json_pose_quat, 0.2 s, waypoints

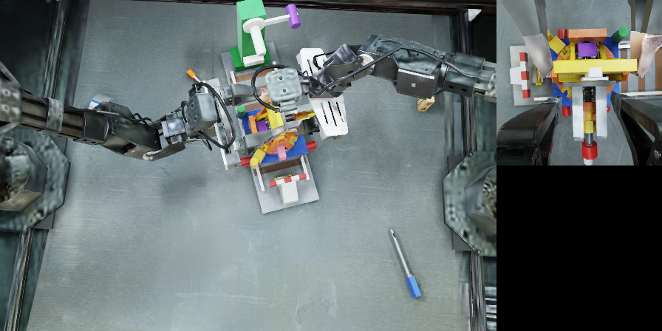R 115 -65 136, -12 44 -89, 96 28 1, 50. L 107 -28 176, 30 -95 4, 95 30 0, 56. Camera -184 7 948, 25 1 -97, 5 -100 1
{"right": {"position": [0.115, -0.065, 0.136], "rotation": [0.185, -0.581, -0.779, -0.142], "gripper": 0.050}, "left": {"position": [0.107, -0.028, 0.176], "rotation": [0.581, 0.413, 0.558, -0.426], "gripper": 0.056}}

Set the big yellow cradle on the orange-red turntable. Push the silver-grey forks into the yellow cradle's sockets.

{"right": {"position": [0.118, -0.067, 0.136], "rotation": [0.181, -0.582, -0.780, -0.142]}, "left": {"rotation": [0.580, 0.413, 0.558, -0.425], "gripper": 0.015}}
